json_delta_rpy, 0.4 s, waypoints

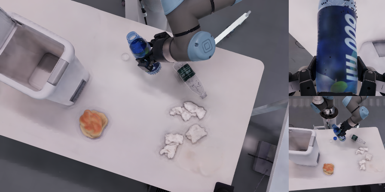R 336 283 159, 25 -50 -83, 95 31 10, 64. Camera 534 506 1116, -10 -11 -99, -73 68 0

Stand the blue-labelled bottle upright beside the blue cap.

{"arm": {"position": {"x": -44.8, "y": 13.2, "z": -23.4}, "rotation": {"roll": -27.7, "pitch": -4.0, "yaw": -3.5}, "grip": 0.28}}
